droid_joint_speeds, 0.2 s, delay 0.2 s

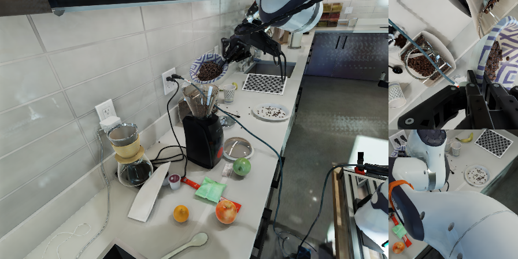R joints -15 -16 -3 -133 18 153 16, 578 -173 405, 62 -5 -78, 60 68 43, 11. Camera 313 533 609, 42 -72 -55, -88 -47 -6

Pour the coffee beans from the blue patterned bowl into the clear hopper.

[-0.58, -0.13, 0.65, -0.13, -0.99, 0.21, 0.73, 0.88]
